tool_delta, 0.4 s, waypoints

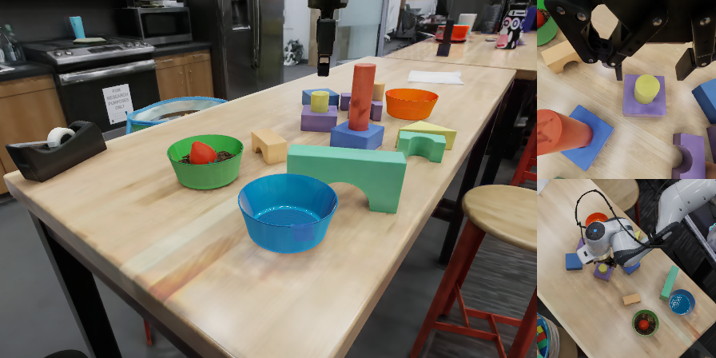R 112 138 718, 0 100 -1, 12 1 99, 69. Camera 262, -1 48 88, 100 1 0

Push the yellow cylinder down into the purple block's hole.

R500503476500499500501
